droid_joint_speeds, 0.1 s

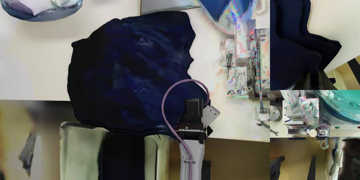R joints -12 74 91 -79 -7 -11, 271 -279 316, 48 1 -88, 0 -100 -1, 90. L joints 1 114 79 -56 -2 42, 362 255 56, -1 3 -100, -65 -76 -2, 9. Camera 440 191 875, 7 38 -92, 2 -93 -38

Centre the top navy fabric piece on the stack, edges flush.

[0.00, 0.00, 0.00, 0.00, 0.00, 0.00, 0.00, 0.00, 0.02, 0.05, -0.05, 0.01, -0.01, 1.00]
